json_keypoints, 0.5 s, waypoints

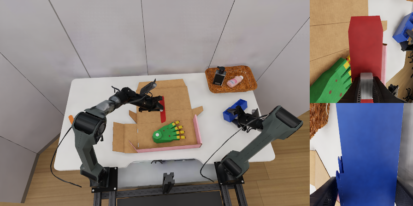R 304 -417 42, 62 45 -64, -53 -36 -76, 63. L 313 -3 163, 2 -73 -68, 1 -68 73, 13. Camera -147 23 1051, 48 0 -88, -4 -100 -2
{"right": {"points": [230.1, -471.1, 119.8, 326.3, -401.9, 74.1, 282.1, -432.1, 10.7]}, "left": {"points": [310.7, 84.8, 244.3, 313.1, -14.4, 174.8, 312.8, 8.4, 150.3]}}

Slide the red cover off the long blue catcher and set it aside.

{"right": {"points": [208.6, -483.9, 123.8, 306.4, -411.2, 82.5, 258.7, -446.5, 11.3]}, "left": {"points": [310.5, 84.6, 244.3, 312.8, -10.1, 169.9, 312.7, 3.6, 155.2]}}
